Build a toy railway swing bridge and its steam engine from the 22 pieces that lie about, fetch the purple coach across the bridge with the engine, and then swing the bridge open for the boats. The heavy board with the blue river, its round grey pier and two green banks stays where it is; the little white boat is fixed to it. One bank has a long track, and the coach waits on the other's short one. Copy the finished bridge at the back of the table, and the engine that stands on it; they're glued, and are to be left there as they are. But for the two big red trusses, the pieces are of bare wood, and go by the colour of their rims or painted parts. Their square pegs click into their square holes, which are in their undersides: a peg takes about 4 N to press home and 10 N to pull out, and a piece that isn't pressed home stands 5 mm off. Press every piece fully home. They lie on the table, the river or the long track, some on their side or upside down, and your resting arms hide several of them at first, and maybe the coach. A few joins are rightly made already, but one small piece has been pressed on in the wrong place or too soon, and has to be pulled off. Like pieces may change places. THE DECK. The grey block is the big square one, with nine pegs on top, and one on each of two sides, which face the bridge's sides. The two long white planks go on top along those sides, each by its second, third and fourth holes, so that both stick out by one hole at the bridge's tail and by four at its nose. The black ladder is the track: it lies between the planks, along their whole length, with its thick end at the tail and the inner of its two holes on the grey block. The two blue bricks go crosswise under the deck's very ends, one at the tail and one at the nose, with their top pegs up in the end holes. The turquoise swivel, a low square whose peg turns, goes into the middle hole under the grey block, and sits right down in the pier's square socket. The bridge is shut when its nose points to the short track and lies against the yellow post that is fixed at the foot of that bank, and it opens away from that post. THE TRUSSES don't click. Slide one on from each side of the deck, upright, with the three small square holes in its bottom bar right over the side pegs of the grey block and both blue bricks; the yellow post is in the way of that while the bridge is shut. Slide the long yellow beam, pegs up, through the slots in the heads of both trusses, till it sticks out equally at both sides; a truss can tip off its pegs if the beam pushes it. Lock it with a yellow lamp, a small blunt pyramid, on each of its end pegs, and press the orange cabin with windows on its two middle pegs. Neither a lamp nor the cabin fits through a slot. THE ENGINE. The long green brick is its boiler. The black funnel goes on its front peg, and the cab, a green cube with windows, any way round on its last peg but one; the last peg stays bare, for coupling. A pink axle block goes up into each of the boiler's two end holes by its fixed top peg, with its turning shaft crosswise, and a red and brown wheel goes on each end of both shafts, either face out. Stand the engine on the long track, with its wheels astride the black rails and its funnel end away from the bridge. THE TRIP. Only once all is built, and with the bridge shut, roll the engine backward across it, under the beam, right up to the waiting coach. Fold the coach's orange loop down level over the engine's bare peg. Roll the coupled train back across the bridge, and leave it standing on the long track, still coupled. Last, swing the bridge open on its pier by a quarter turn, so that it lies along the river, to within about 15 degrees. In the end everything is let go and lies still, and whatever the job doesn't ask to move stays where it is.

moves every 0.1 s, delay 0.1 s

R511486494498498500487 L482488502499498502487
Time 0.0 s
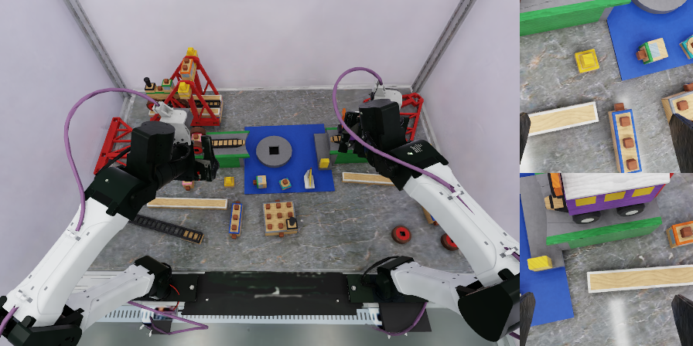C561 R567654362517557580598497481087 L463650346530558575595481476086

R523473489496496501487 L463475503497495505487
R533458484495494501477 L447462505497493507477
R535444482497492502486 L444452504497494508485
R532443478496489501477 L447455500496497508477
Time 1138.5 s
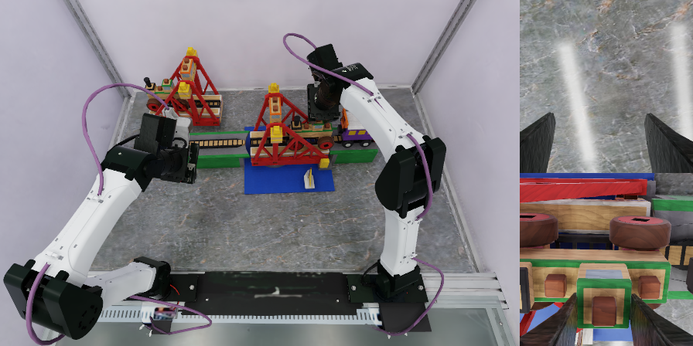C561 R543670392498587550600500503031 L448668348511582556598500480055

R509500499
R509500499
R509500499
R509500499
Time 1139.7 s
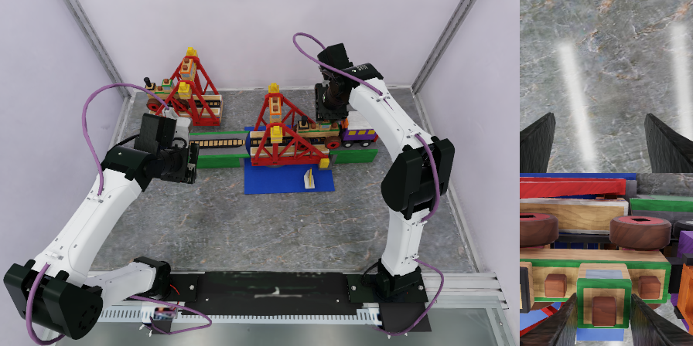C561 R548670392498587550600500503031 L448668348511582556598500480055

R502501499
hold
R502500500
hold
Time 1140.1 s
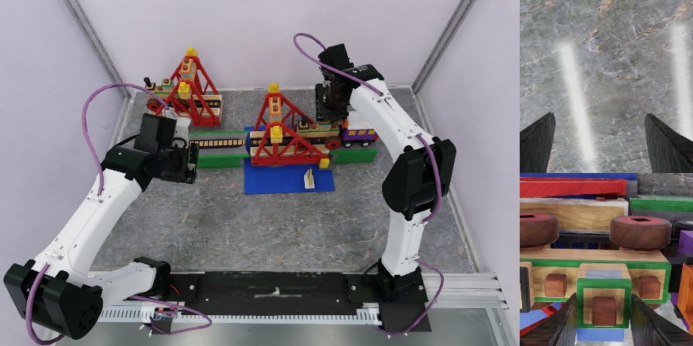C561 R548670392497586550600501503031 L448668348511582556598500480055

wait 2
R495500499
R489500499
R483500499
R478500499
R471500499
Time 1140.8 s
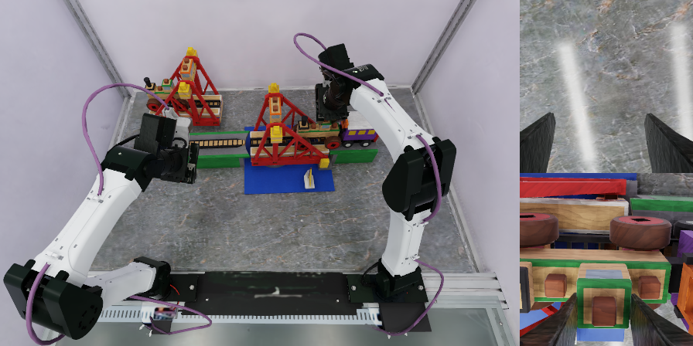C561 R547670391498587550600501503031 L448668348511582556598500480055

R466499500
R469499500
R473499500
R477500500
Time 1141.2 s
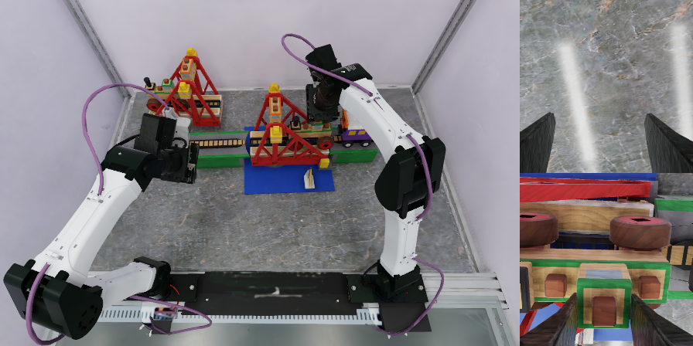C561 R541669391498587550600500504031 L448668348511582556598500480055

R479500500
R478500500
R478499500
R479499500
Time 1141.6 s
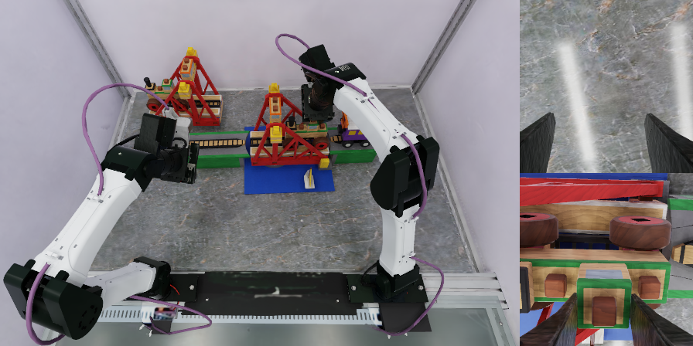C561 R538670391499587550600500503031 L448668348511582556598500480055

R479499500
R482500500
R485499500
R488499500
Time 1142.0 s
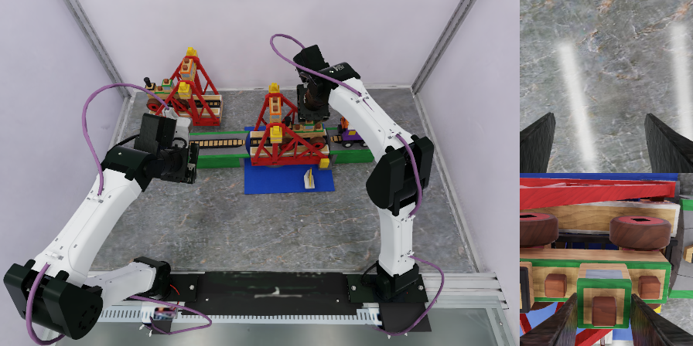C561 R535670391498587550600500503031 L448668348511582556598500480055

R488499500
R488500500
R488499500
R489500500
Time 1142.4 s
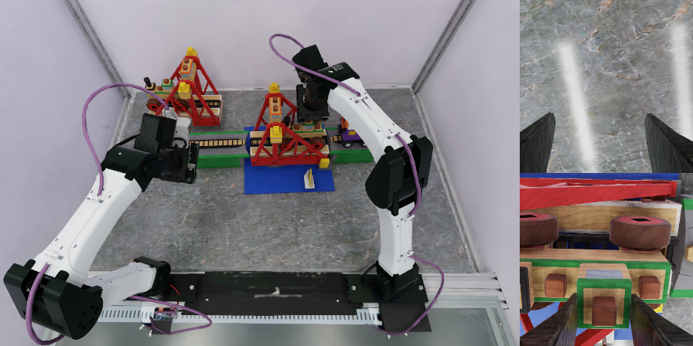C561 R534670391499587550600500503031 L448668348511582556598500480055

R493500500
R498500500
hold
hold
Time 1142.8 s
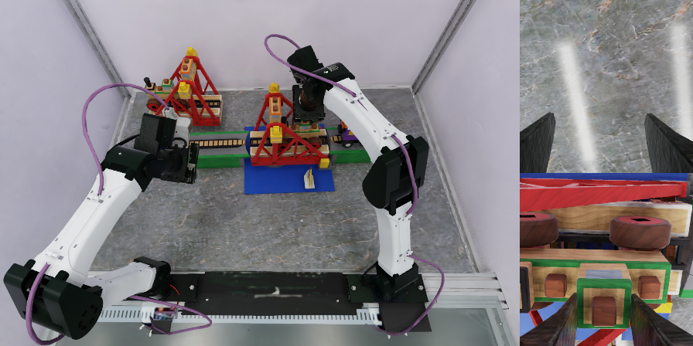C561 R532670391499587550600500503031 L448668348511582556598500480055

hold
R500500500500500500508
R500501500
R500501500500500500524
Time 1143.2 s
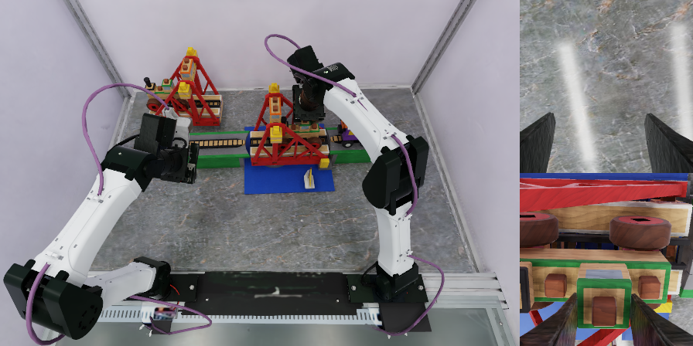C561 R532670391499587550600500502031 L448668348511582556598500480055

R500501500500500500524
R500501500500500500519
hold
hold
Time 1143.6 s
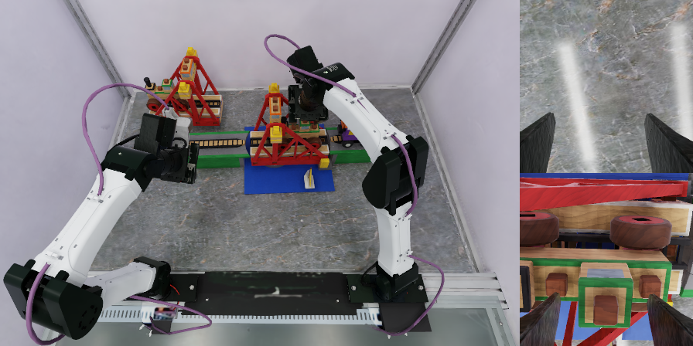C561 R532670391499587550600500503055 L448668348511582556598500480055

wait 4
R501487496
R501474491
R502459486500499500500
R502452483
R509469477494491498500
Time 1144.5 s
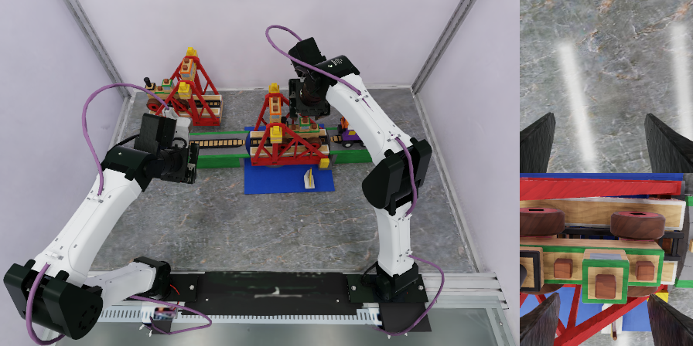C561 R532660390497585552600502503055 L448668348511582556598500480055

R516489473489484495500
R520509471485478494500
R520510472485473494500
R520506476488472497500
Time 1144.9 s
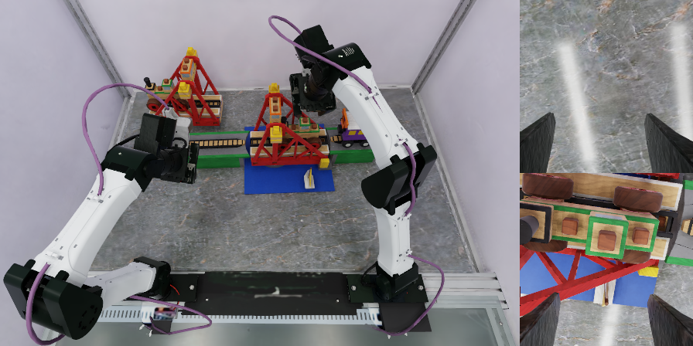C561 R533655384492588546599501515055 L448668348511582556598500480055

R518498476491470499500
R515496476493469501500
R514493475495468502500
R514491476497468504500
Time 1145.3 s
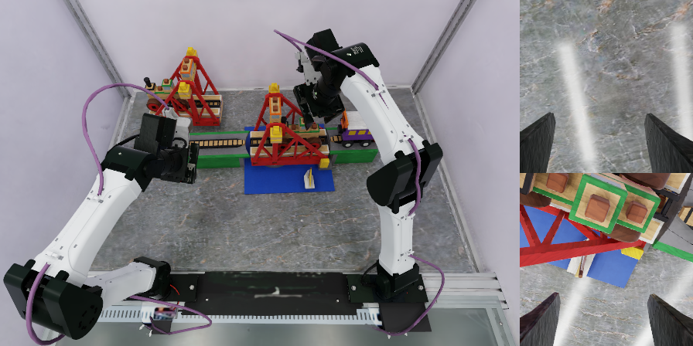C561 R538658379484593533592503539055 L448668348511582556598500480055

R513491477498468506500
R512491479499468507500
R511493480500468508500
R509494481501468510500
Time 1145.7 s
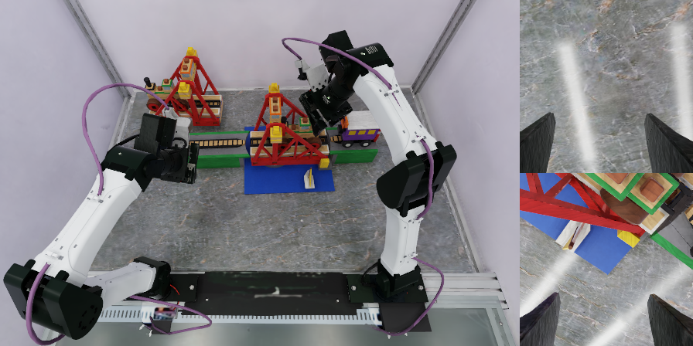C561 R542658375472593523579508561055 L448668348511582556598500480055

R508495480502468511500
R507493482504468512500
R506493483505468514500
R504493486507469515500
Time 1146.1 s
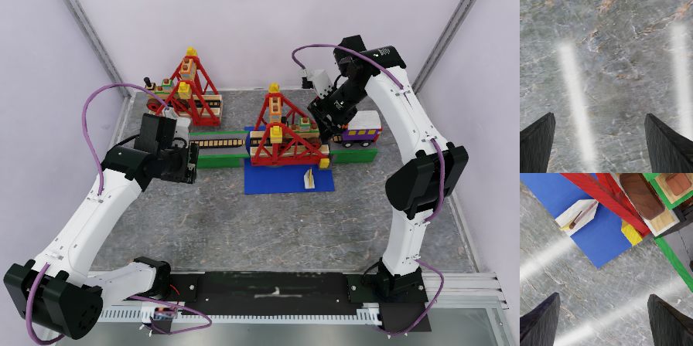C561 R545660371460590514559514579055 L448668348511582556598500480055

R502495487507470516500
R500496490509471517500
R498496493510471518500
R496497499512472519500
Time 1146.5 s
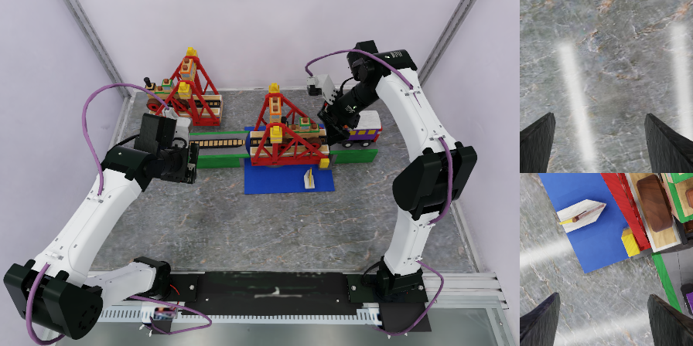C561 R547662370447584506536516592055 L448668348511582556598500480055

R494497505513474521500
R488498517512477520500
R483500526509480518500
R482502528506484515500
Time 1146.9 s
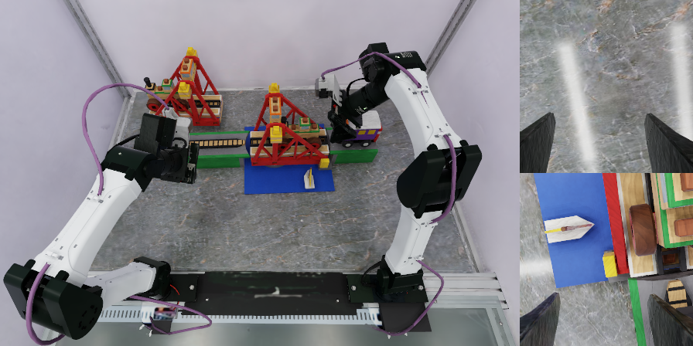C561 R547661374434575504514507599055 L448668348511582556598500480055

R483505523504488512500
R486505514502491510500
R488503511501493509500
R489503510501494508500
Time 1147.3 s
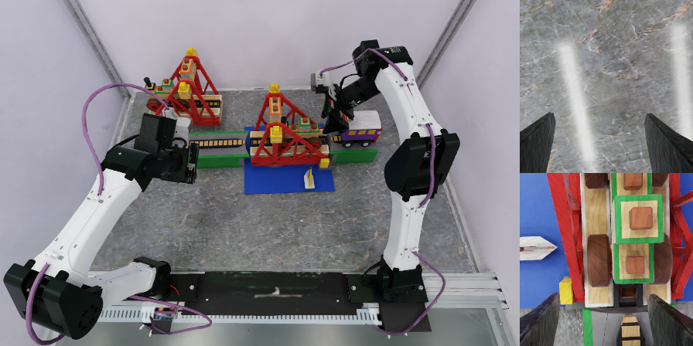C561 R543664384429570501503502600055 L448668348511582556598500480055

R491505507499495507500
R492504504498496506500
R493502503498497506500
R493501502498497506500
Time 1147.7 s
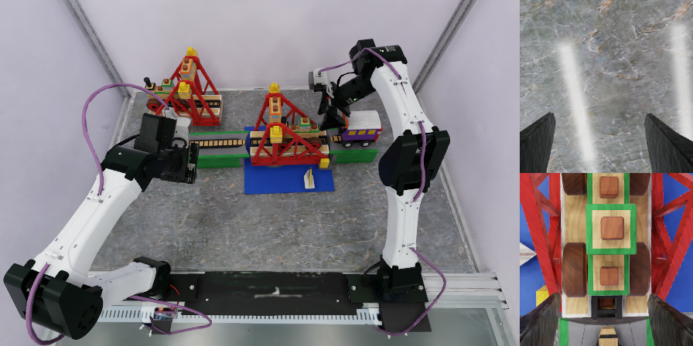C561 R542667388427569501501499600055 L448668348511582556598500480055

R493501501498497506500
R493502502498497506500
R493502500498497506500
R494501497498497506500
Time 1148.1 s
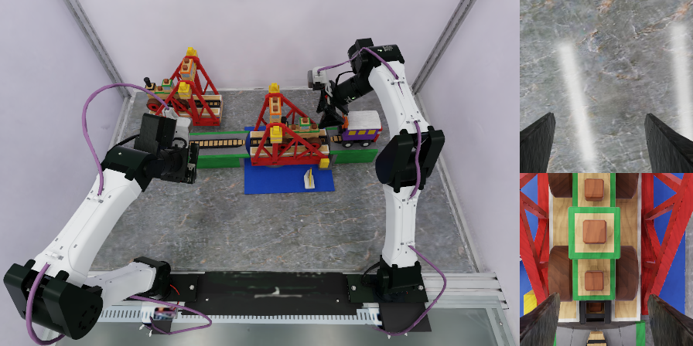C561 R541668391427568501500498600055 L448668348511582556598500480055

R494499495497497506500
R495497495498497505500
R495498495498498505500
R495498494497498505500
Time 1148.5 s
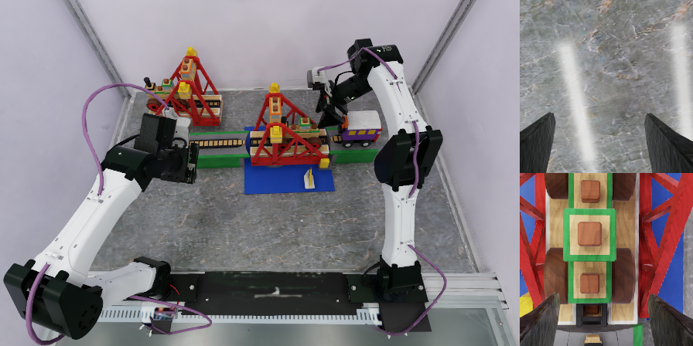C561 R541668391426567501499498600055 L448668348511582556598500480055

R496499494497498504500
R498500495497499503500
R499501498
hold
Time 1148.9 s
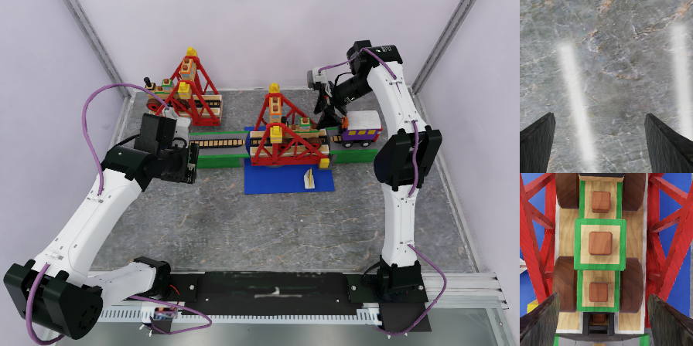C561 R539668390424565498498501600055 L448668348511582556598500480055

hold
hold
hold
R497508500
R495514499
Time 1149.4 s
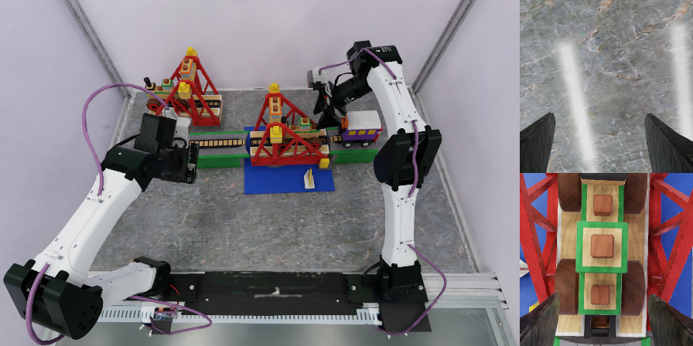C561 R539668390423564497498501600055 L448668348511582556598500480055

R493518499
R493506501503501500500
R492494503507501500500
R491488503508502500500
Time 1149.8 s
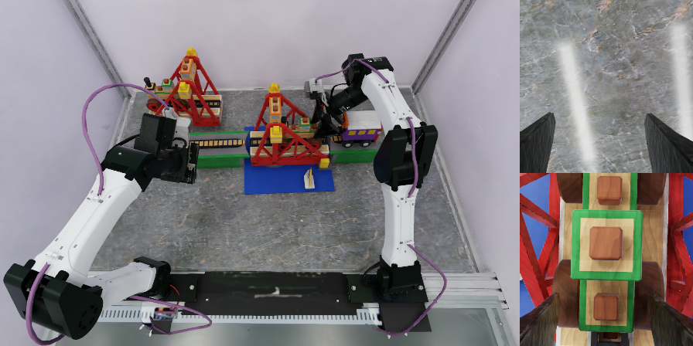C561 R538678389423564493497507600055 L448668348511582556598500480055

R492489501507502500500
R492491501506502500500
R493493501505501499500
R494496501504501499500
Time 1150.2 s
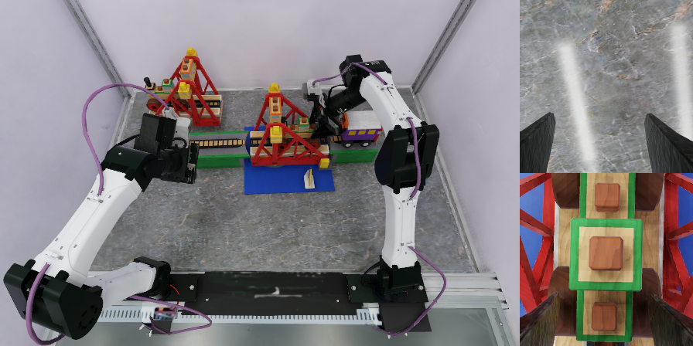C561 R536678389423563496498504600055 L448668348511582556598500480055

R495496501504501499500
R497496500503502498500
R499496500503502498500
R501495501502502497500
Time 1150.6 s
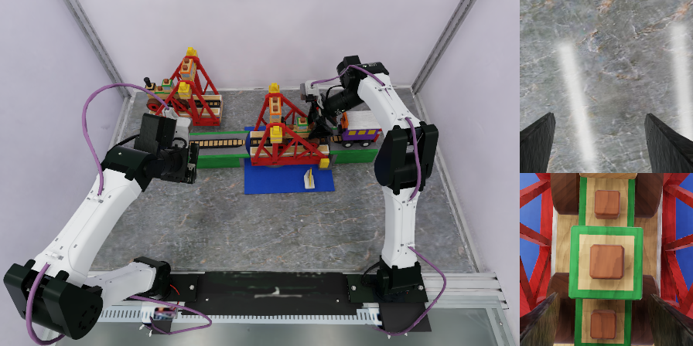C561 R534679389422562496497502600055 L448668348511582556598500480055

R502495501502502497500
R503495501502502497500
R503495501502502497500
R503495500502502497500
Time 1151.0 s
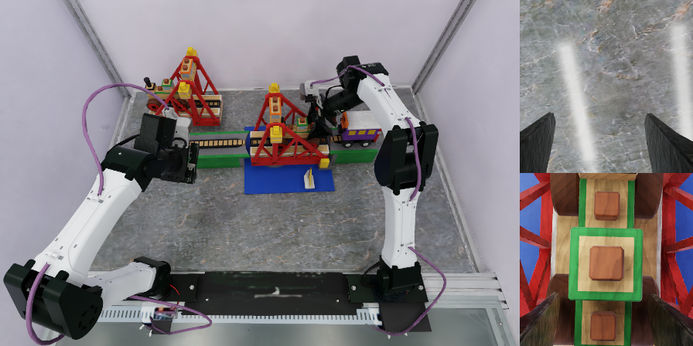C561 R534679389422562496497503600055 L448668348511582556598500480055

R503496500502502497500
R502496500502501497500
R500496500
R499496500
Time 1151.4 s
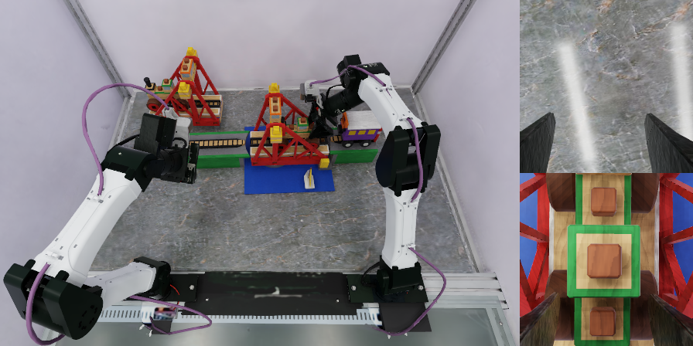C561 R535678389424565498499502600055 L448668348511582556598500480055

R498496499
R498496500
R498496500
R499496500
R499496500
R499496500
R499496500
R499497500
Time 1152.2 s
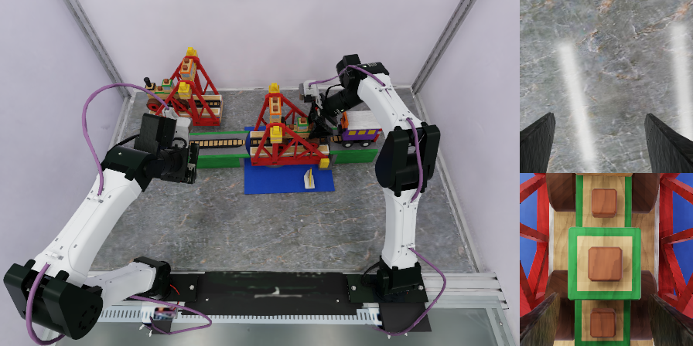C561 R535678389424565499499501600055 L448668348511582556598500480055

R499498499
hold
hold
R499500499500500501462
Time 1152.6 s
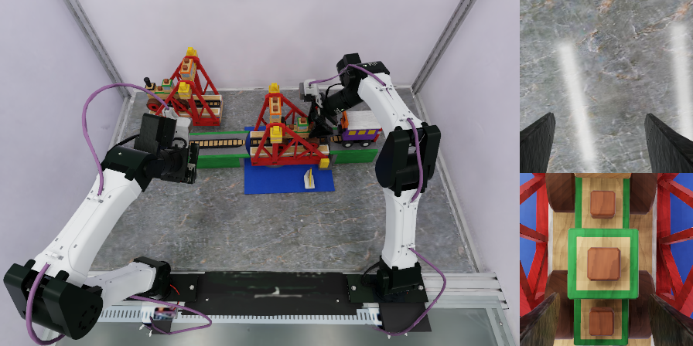C561 R535677389424565499499501600055 L448668348511582556598500480055

R499501499500500501462
R499501499500500501473
R499502500500500501487
R500502500500500501487
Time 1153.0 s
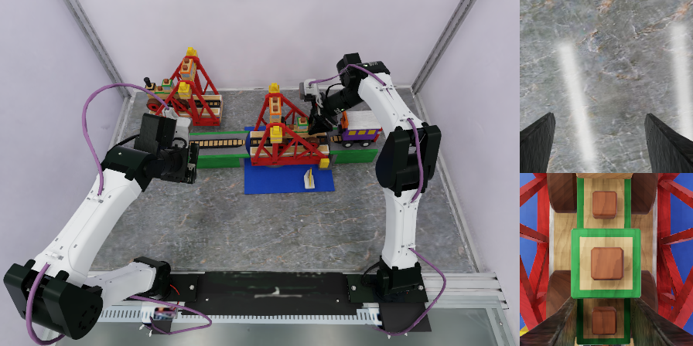C561 R535677389424565499499501600031 L448668348511582556598500480055

R500501500500500501487
hold
hold
hold
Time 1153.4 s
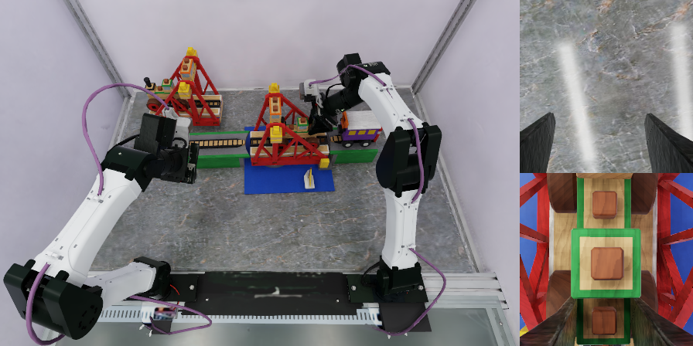C561 R535677389424565499499500600031 L448668348511582556598500480055

hold
R494501500
R488501500
R483501499499499500490
R479501499
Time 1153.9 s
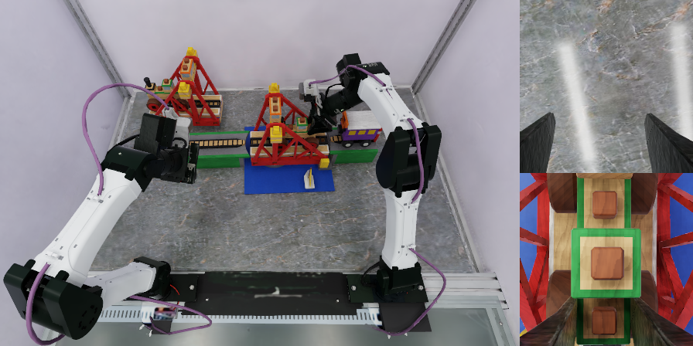C561 R534677389423564499499500600031 L448668348511582556598500480055

R476501499
R476502499
R479502500
R482503500
